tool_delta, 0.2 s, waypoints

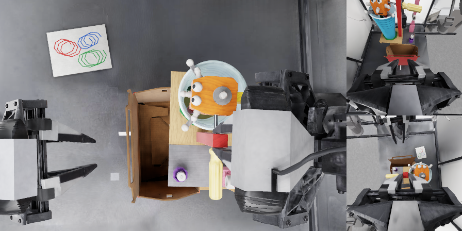R 85 401 -7, -55 83 3, 2 -2 100, 16. L -90 489 -28, 76 65 5, 6 0 -100, 29. Camera 867, 7 100 6, 100 -7 0

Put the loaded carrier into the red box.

R514487512503501498484 L500500500500500500501
